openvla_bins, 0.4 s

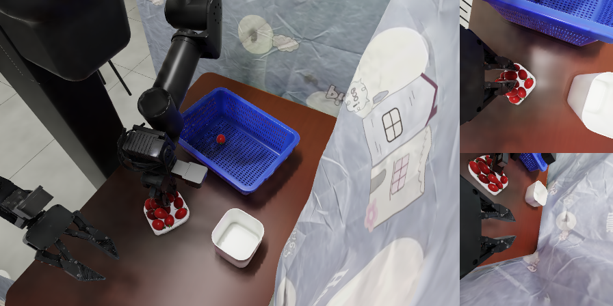R -254 233 592, 68 66 31, -38 68 -62, 40. L -178 129 832, 0 57 82, -32 78 -54, 27. Camera 803, 0 -57 -82

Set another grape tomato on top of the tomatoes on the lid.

128 128 128 128 128 128 98 130 118 117 128 129 129 105
